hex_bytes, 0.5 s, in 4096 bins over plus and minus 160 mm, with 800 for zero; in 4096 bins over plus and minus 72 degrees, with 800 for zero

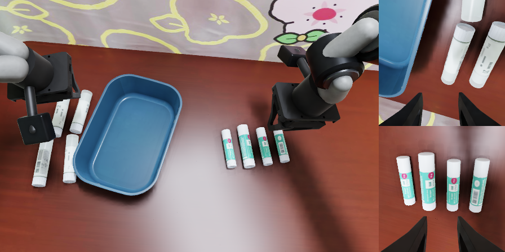R 190 495 230, -20 98 -3, 97 20 10, 28. L -202 495 285, 19 96 19, -97 21 -9, 32. Camera 601, 4 91 41, 100 -5 0

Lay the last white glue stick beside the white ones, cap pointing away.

done
